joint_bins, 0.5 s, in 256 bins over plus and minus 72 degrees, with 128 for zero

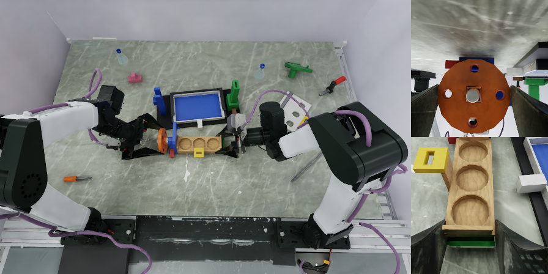R joints 22 115 36 43 -64 -33, 272 -39 24, -1 97 -25, 100 1 1, 52. L joints -6 100 50 -37 35 -97, 269 149 50, -2 -57 -82, 100 1 -3, 82. Camera 1 -1 720, 39 1 -92, 1 -100 0

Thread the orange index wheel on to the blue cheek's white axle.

128 128 128 128 128 128 32 127 128 128 128 128 126 115
